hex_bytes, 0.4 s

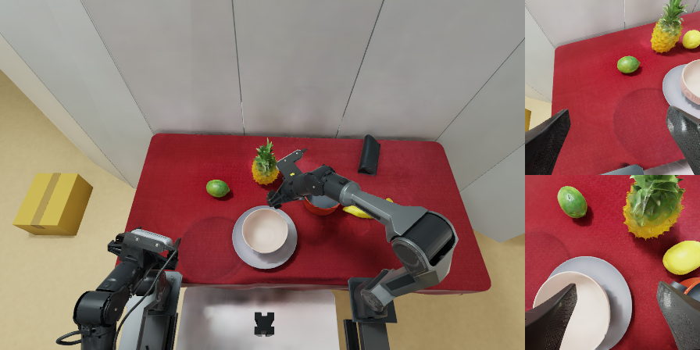R 55 794 398, -38 87 30, 78 13 61, 85. L -269 707 226, 14 58 80, 97 10 -24, 100. Camera 962, 0 87 50, 100 0 0

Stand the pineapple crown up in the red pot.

C2F9237666D89ED7DA003800800800800800800000
